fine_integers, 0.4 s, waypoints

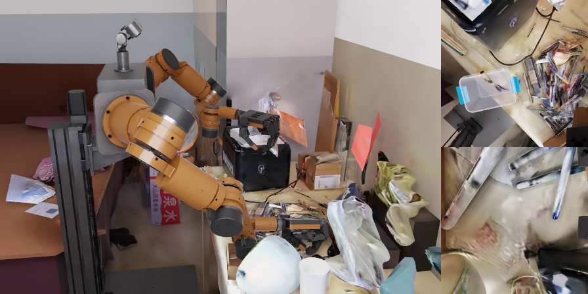R 587 -267 8, 6 -19 -98, -84 52 -15, 6, tips -99 -86 135, -81 -91 136, -51 -99 132, -37 -90 43, -19 -109 34. L 472 89 303, -10 -25 -96, 99 -1 -10, 31, tips -98 79 145, -91 110 149, -67 125 144, -37 90 42, -18 109 36. Camera 32 -1706 984, 13 93 -34, 99 -14 0
58660,-26681,760,14924,-26982,3058,564,-9853,-8602,13525,-8063,-9124,13573,-5117,-9902,13162,-3714,-9005,4258,-1906,-10887,3373,47151,8937,30277,21273,21293,-3834,3127,-9783,7852,14470,-9138,10980,14921,-6674,12477,14442,-3696,9038,4219,-1799,10891,3564

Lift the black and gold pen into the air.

57875,-27930,779,14610,-26814,3094,512,-9794,-8591,13535,-8021,-9077,13581,-5109,-9889,13155,-3722,-9034,4300,-1922,-10916,3384,47167,8946,30278,21281,21281,-3844,3067,-9843,7875,14450,-9143,10988,14926,-6720,12543,14456,-3715,9069,4229,-1820,10919,3556
